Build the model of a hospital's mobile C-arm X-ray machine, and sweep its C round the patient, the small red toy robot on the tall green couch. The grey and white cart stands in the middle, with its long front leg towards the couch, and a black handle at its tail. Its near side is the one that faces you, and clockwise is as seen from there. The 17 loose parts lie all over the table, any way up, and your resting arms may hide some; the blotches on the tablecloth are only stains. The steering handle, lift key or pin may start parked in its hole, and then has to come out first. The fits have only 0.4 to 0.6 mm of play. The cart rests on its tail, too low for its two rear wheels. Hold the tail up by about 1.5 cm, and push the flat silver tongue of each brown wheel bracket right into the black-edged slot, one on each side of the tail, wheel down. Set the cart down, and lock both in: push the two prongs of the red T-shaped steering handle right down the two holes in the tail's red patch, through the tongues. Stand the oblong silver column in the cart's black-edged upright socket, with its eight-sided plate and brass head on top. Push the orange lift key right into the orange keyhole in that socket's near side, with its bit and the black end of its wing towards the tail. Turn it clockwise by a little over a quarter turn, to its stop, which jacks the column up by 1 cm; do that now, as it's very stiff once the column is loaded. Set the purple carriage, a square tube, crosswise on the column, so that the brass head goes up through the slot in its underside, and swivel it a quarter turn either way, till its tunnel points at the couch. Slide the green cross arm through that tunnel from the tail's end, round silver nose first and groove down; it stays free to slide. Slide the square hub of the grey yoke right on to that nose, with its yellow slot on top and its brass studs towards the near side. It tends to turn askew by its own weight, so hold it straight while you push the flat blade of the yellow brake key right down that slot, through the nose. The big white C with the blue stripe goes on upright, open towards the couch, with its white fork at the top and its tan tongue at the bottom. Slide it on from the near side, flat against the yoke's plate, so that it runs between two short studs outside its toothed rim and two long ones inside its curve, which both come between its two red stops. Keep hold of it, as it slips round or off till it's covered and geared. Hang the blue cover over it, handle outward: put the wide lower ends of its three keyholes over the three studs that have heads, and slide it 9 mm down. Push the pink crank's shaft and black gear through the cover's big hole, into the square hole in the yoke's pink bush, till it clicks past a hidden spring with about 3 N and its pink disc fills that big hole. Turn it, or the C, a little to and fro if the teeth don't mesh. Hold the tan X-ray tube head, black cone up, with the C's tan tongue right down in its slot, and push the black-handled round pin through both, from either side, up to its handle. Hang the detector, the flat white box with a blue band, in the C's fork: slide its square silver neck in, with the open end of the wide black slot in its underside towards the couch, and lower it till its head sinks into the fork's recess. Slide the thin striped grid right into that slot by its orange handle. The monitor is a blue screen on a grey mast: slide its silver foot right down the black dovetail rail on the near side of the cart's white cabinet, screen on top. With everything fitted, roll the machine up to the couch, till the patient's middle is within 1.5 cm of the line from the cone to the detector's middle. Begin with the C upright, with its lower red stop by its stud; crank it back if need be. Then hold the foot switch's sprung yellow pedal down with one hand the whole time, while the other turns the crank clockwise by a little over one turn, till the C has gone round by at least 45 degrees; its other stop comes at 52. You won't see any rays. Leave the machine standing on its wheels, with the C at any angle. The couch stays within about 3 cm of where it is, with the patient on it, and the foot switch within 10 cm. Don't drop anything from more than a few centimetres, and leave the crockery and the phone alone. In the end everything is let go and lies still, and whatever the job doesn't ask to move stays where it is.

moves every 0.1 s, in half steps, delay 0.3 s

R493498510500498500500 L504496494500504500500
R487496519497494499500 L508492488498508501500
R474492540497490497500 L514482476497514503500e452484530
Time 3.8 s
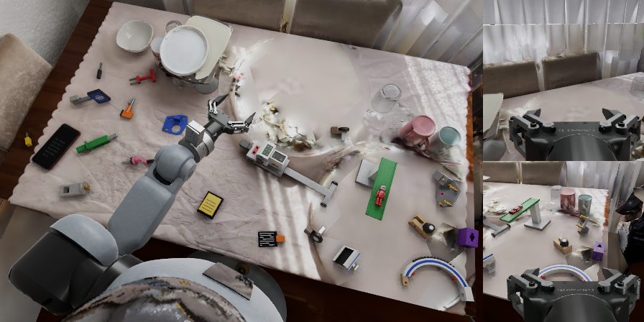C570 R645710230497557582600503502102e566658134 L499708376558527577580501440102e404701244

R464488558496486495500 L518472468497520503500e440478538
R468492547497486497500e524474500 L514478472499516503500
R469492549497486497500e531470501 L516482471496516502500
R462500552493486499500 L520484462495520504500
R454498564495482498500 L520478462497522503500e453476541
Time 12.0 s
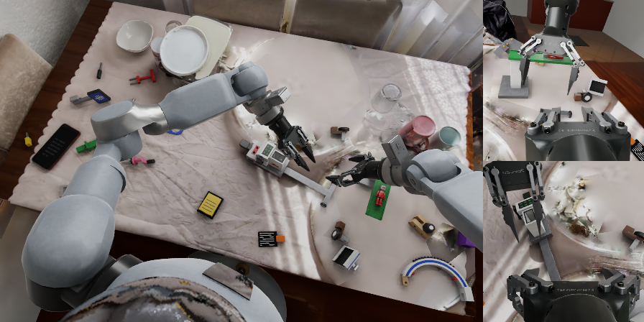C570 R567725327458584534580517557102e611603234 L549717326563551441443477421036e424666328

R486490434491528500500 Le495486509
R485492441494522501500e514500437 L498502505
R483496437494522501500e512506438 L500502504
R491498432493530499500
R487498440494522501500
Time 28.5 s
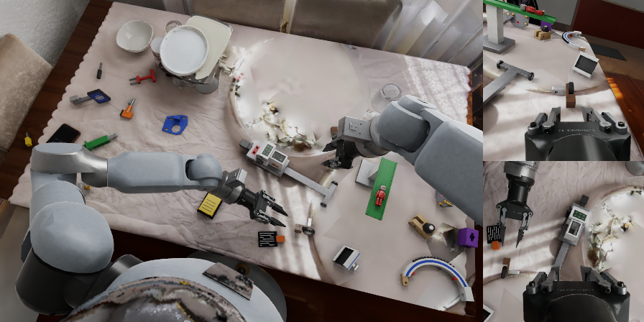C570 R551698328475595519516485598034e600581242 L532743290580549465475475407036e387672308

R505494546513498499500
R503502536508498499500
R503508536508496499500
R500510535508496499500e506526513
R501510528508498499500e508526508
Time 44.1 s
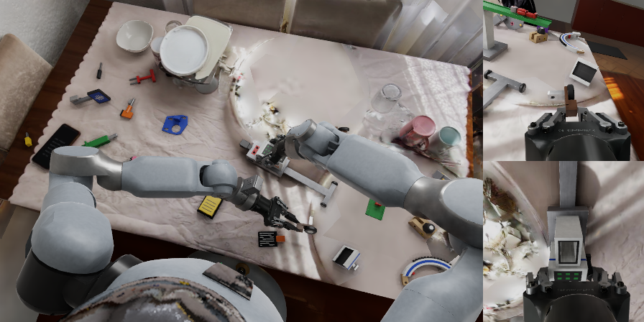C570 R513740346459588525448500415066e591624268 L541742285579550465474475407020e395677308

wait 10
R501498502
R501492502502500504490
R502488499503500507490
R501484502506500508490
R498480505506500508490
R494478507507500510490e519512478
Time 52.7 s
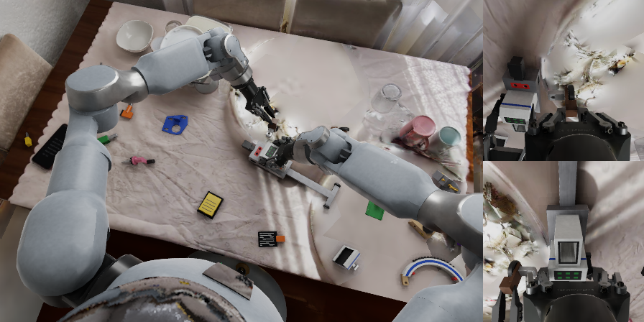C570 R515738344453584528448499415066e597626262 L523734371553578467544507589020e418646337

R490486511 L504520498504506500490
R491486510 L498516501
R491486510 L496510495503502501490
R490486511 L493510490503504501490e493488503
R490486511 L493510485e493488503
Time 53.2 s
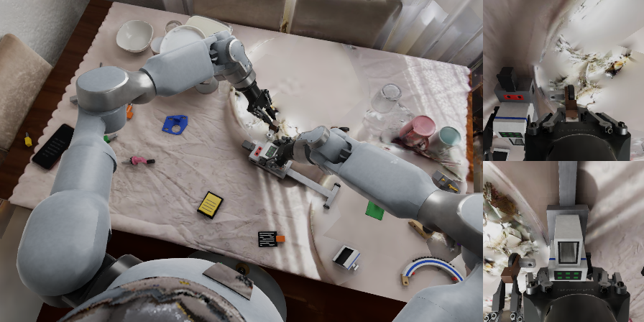C570 R515738344453584528448499415066e597626262 L525738371552579468550503587020e421647338

R491486510 L493504490
R491486510 L494500492
R490486511 L496500495
R490486511 L498500496
R491486510
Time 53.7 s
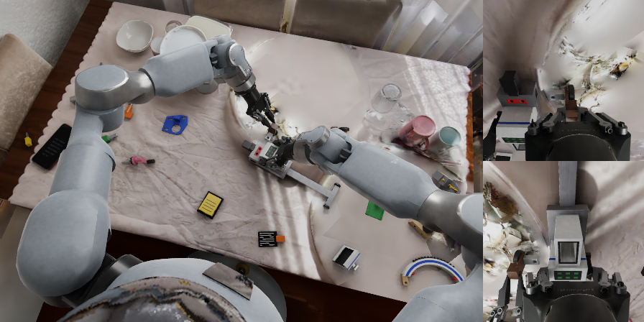C570 R515738344453584528448499415066e597626262 L524740369551580468551502586020e421646338

R491486510
R490486511
R490486511
R491486510
R491486510
R490486511 L497504499
R490486511 L496506495
R491486510 L492506492
R491486510 L493506490
R490486511 L493504490
R490486511 L492504488
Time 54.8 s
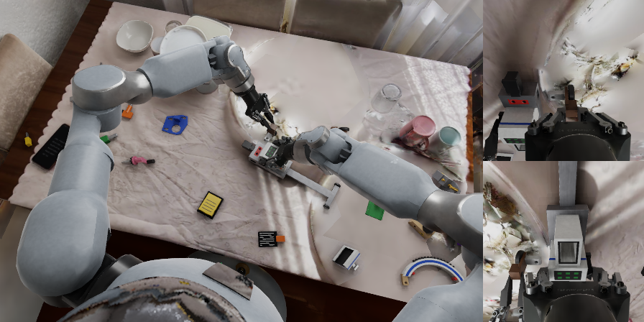C570 R515738344453584528448499415066e597626262 L523740368551580468551502586020e419646338

R491486510 L492504488
R491486510 L494504487
R490486511 L497502493
R490486511 L498502496
R491486510
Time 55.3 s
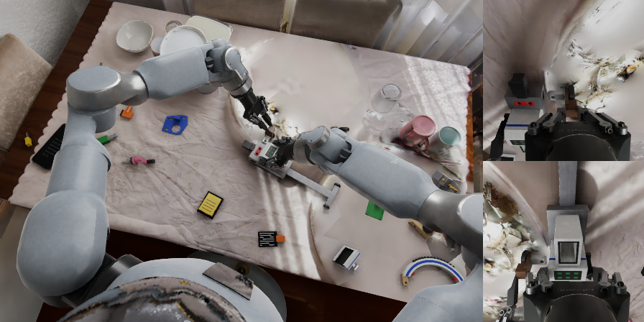C570 R515738344453584528448499415066e597626262 L521740366551580468551502586020e417646337

R491486510
R490486511
R490486511
R491486510
R491486510
R490486511
R490486511 L498500496
R491486510 L498500496
R491486510 L496500495
R490486511 L496500495
R490486511 L496502495
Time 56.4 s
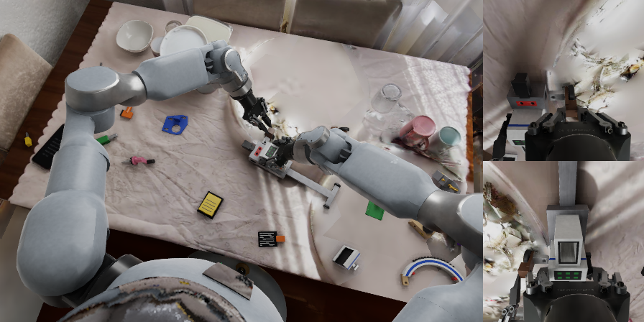C570 R515738344453584528448499415066e597626262 L521741365551580467552502586020e416646337

R491486510 L498500495
R491486510 L498500495
R490486511 L498500495
R490486511 L494500492501500497490
R491486510 L492500488
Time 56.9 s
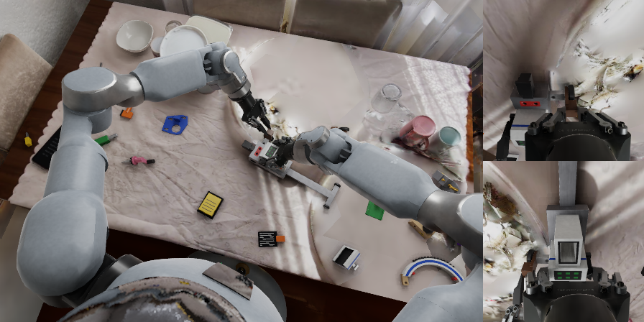C570 R515738344453584528448499415066e597626262 L520741364551580468552502586020e414645337

R491486510 L492500486501502497490
R492486512 L493498485
R492486512 L496500491
R491486510 L496500491
R491486510 L495500489501500497490
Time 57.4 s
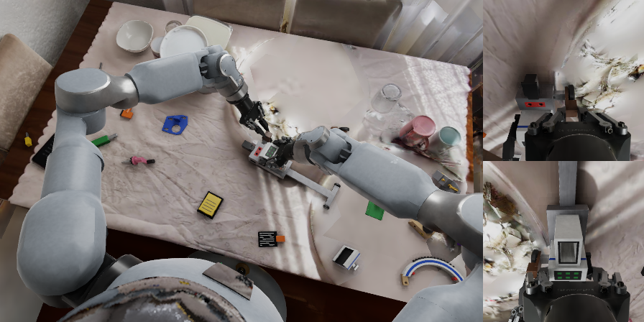C570 R515738344453584528448499415066e597626262 L518741361552579468552501585020e411645336

R492486512 L494500487
R492486512 L493500485e489488500
R492486512 L493500485e489486500
R492484512 L492500488
R492484512 L496498491
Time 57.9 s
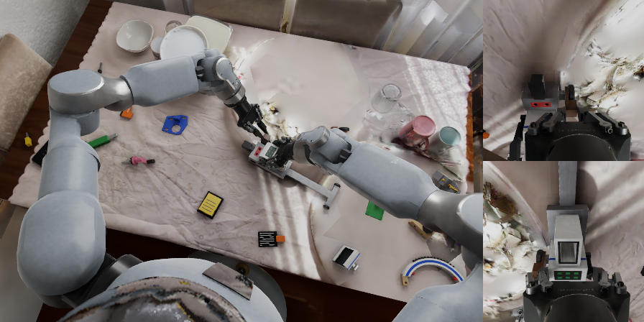C570 R515738344453584528448499415066e597626262 L517741359553579469552500586020e408645335

R492486512 L497498493
R492486512 L497500493
R492486512 L497500493
R492486512 L498500495
R494486511 L500500496
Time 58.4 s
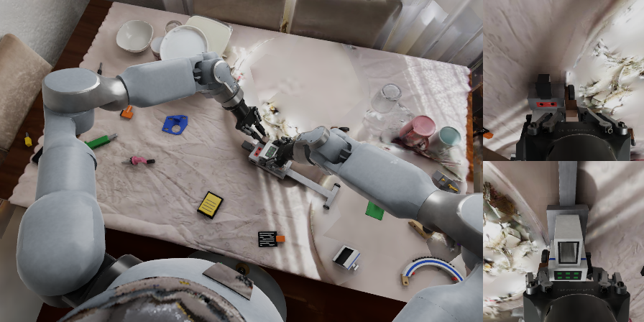C570 R515738344453584528448499415066e597626262 L516741357553579469552499585020e406643335

R494488511 L500500496
R496488511 L500500496
R496488511 L500500496
R495488509 L500500496
R495488509 L500500496
R496488511 L500500496
R496488511
R496488511
R496488511 L501500497500500500516
R496488511 L501500497500500500516
R496490511 L501502497500500500514
R503498503 L500500504
R504500500 L498502505
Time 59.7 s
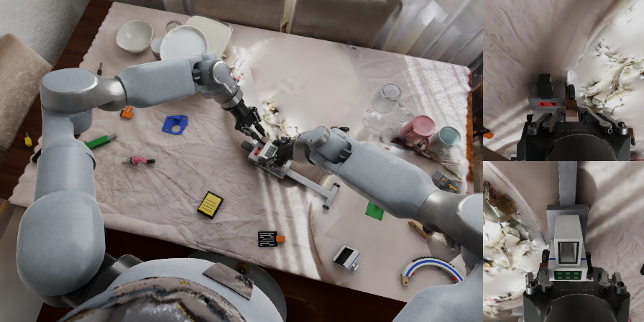C570 R513736345451582529448499415066e597626262 L516740356553579468552500585030e405643335

R504502500 L499502507
R504502500 L497502508
R504500500 L495498509
R504500500 L493496510
R504502500 L487484515
R504502500 L482474519
R504502500 L480456524501498497500
R506502499 L484442527
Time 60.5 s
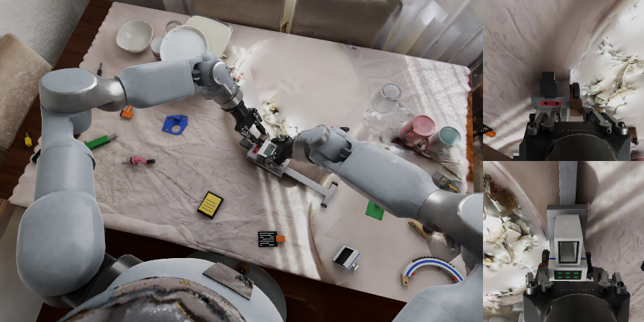C570 R513736345451582529448499415066e597626262 L515740356552579468552500585035e404642335

R506502499 L501424526504494494500
R506504499 L518412525504492489500
R506504499 L544410520504490485500
R505504498 L564414520505486482500
R504504498 L571438517504486481500
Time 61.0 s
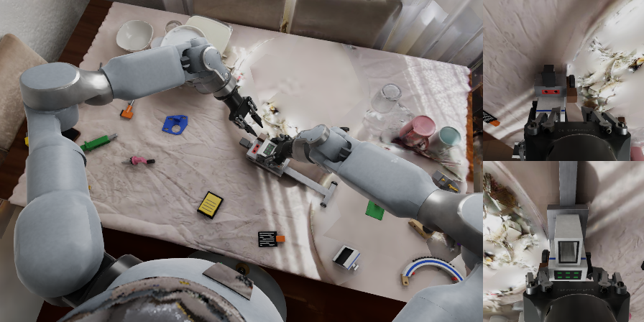C570 R513736346451582529448499415066e597626262 L513724360556577470550498587035e399638334

R504504498 L569460517504486481500
R503504497 L562476516503486483500
R503504497 L564490515503486483500
R503504497 L568502520504484481500
R503504497 L566510516503486481500
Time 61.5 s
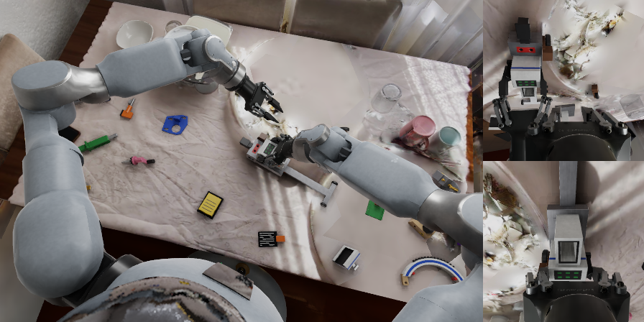C570 R513736346451582529448499415066e597626262 L528711363570569478539489591035e399637333

R503504497 L561520519503486483500
R503504497 L562528525503484483500
R503502497 L557536520502486484500
R503502497 L551544521502486486500
L546550525503486488500
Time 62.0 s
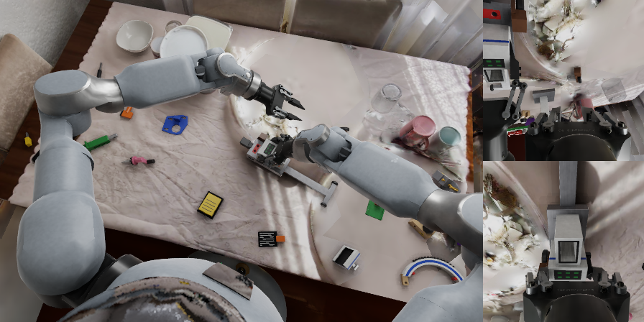C570 R513736346451582529448500415066e597626262 L545713365582557489526481595035e404645334

L543556522503488488500
L536560521502490490500
L528564523503490492500
L522560525503490492500
L512544521500492496500
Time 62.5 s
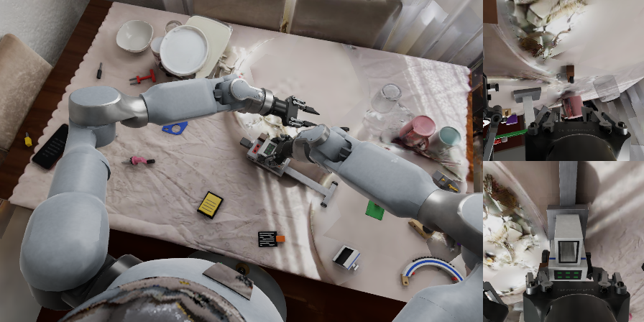C570 R513736346451582529448500415066e597626262 L560726367589545498514477596035e415657332

L505538522501492497500
L507530521503494497500
L506534513
L503526516502496499500
L501522517
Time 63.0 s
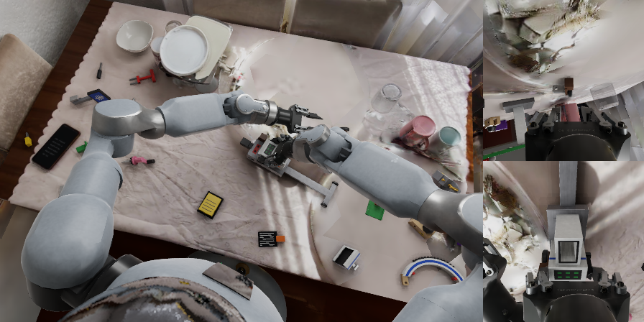C570 R514736346452582529448500415066e597626262 L565737368592540502508476597035e423664330

L502518514502496499500
L499512513
L498512514
L499512513502496499500
L501516513
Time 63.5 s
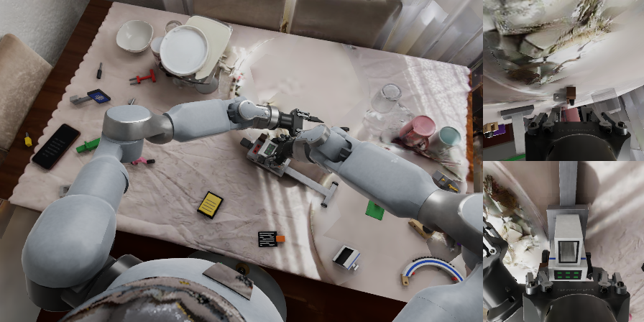C570 R514736346452582529448500415066e597626262 L567741369592539503507476597035e427667328

L500514511
L497508512
L494504511
L496502511
L496500511
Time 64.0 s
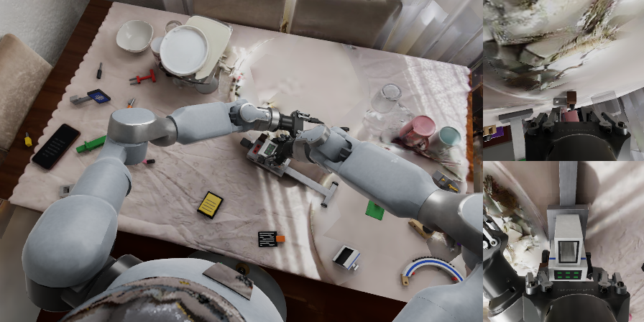C570 R514736346452583529448500415066e597626262 L568744370592539504506475597035e429669327

L497500508
L499500507
L499500507
L499500507
L498498505
L498498505
L498498505
L500498504
L500498504
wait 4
L505502502
L510506502
L510506502
L508504503
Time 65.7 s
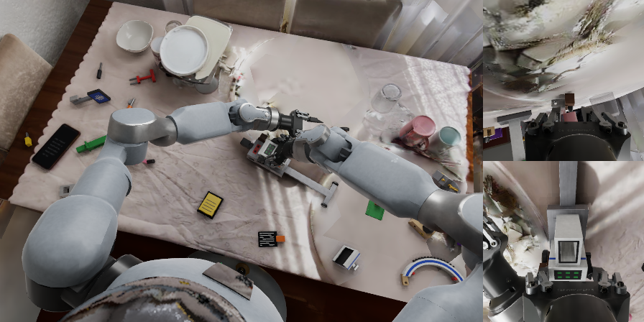C570 R514736345452583529448500415066e597626262 L567745371592539505505475597035e430669327

L510506502499500498500
L514506502
L512508503
L511510504
L510508502
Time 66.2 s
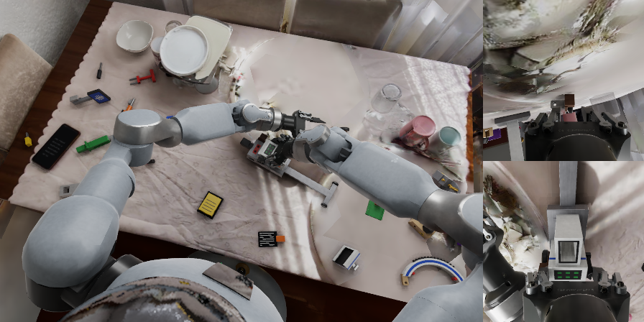C570 R514736345452583529448500415066e597626262 L571746371592538505505475597035e433670327

L512506501
L512506501
L512506501
L512506503
L511504504
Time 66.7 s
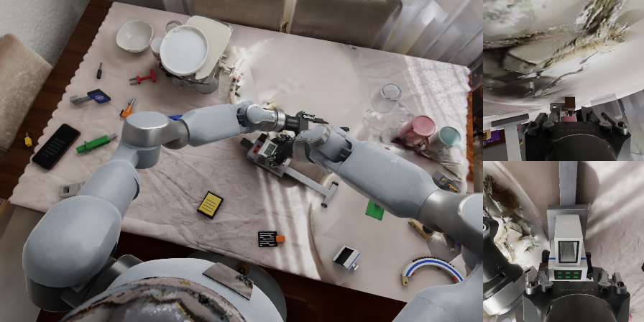C570 R514736345452583529448500415066e597626262 L573748371592538505505475597035e437671326

L511504504
L511504504
L512504503
L512502503
L511502504
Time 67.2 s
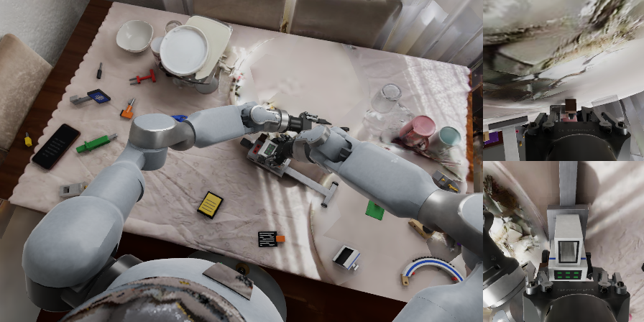C570 R514736345452583529448500415066e597626262 L576749371592538505505475597035e441672325

L508502503
L503502503
hold
L501498502500500500465
L503498501500500500465
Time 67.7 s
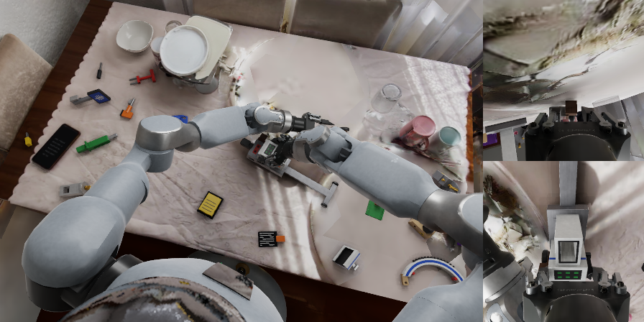C570 R514736345452583529448500415066e597626262 L579750371592538505505475597035e444673324

L503498501499500498476
L502498499499500498481
L500500500500500500481
L500500500500500500481
hold
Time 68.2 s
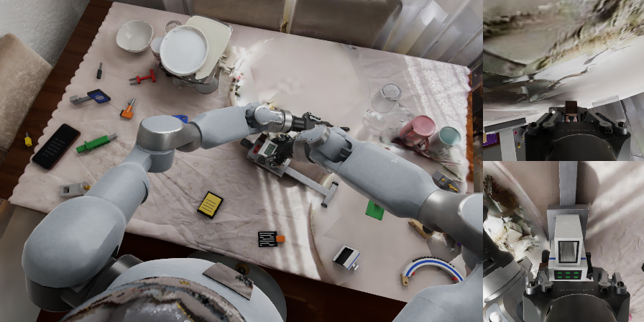C570 R514736345452583529448500415066e597626262 L579750371592538505505475597020e444672324

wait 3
L500494500
L500486500
L492468501496498502490
L488450503494498501490
L470430507486494502490
L455424507480492504490
L437418511473488503490
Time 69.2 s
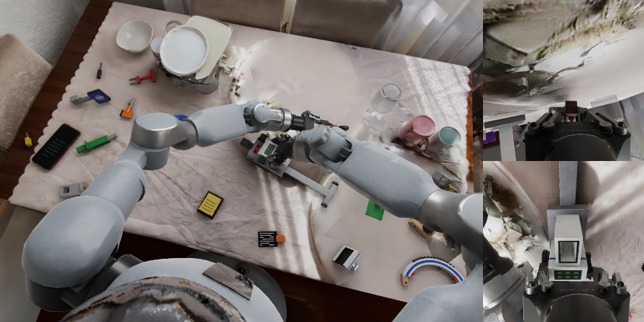C570 R514736345452583529448500415066e597626262 L576745373592539506504477597020e438670326

L431418507467486504490
L427426504467486504490
L430428505469484503490
L431438502469482503490
L433442502469482503490
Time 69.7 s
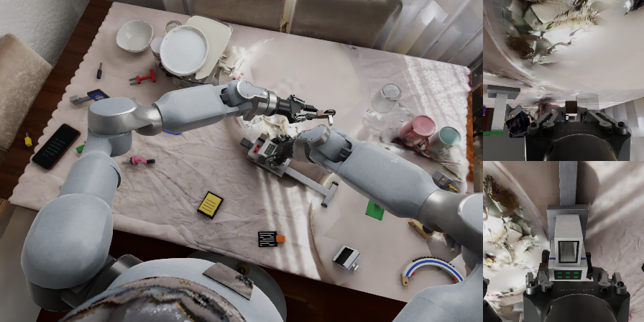C570 R514736345452583529448500415066e597626262 L558728378588546507490503599020e417661330

L436454498470482502490
L439462496472482501490
L460476494481488502490
L459478492481486502490
L444478488474482505490
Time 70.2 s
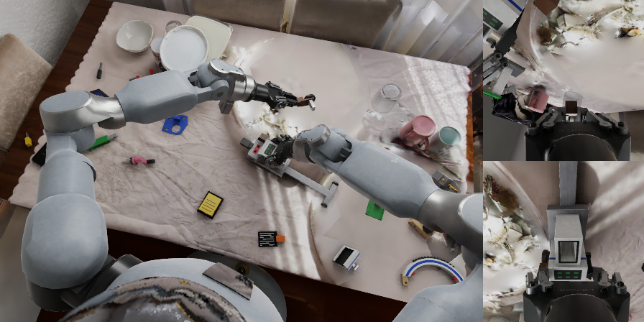C570 R514736345452583529448500415066e597626262 L540716379585551509472531591020e399654328

L456486494482488504490
L460484489484488503490
L445490481475482507490
L455492487483488506490
L462492480484488503490
